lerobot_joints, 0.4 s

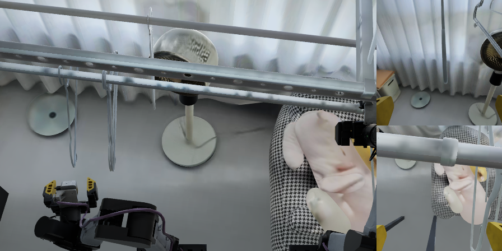R joints -13 77 97 -83 -6 -12, 274 -277 318, 48 0 -88, 1 -100 1, 94. L joints 83 98 33 31 73 36, 195 525 125, 98 12 -16, 11 -99 -5, 93. Camera -248 179 1445, 43 0 -90, 1 -100 0
{"right_j1.pos": -13.0, "right_j2.pos": 76.5, "right_j3.pos": 97.2, "right_j4.pos": -82.7, "right_j5.pos": -5.7, "right_j6.pos": -12.2, "right_grip.pos": 100, "left_j1.pos": 83.0, "left_j2.pos": 98.5, "left_j3.pos": 33.5, "left_j4.pos": 30.7, "left_j5.pos": 73.5, "left_j6.pos": 35.9, "left_grip.pos": 99}

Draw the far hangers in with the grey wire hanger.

{"right_j1.pos": -13.0, "right_j2.pos": 76.5, "right_j3.pos": 97.2, "right_j4.pos": -82.7, "right_j5.pos": -5.7, "right_j6.pos": -12.2, "right_grip.pos": 100, "left_j1.pos": 83.0, "left_j2.pos": 97.1, "left_j3.pos": 33.1, "left_j4.pos": 30.6, "left_j5.pos": 73.6, "left_j6.pos": 35.6, "left_grip.pos": 100}
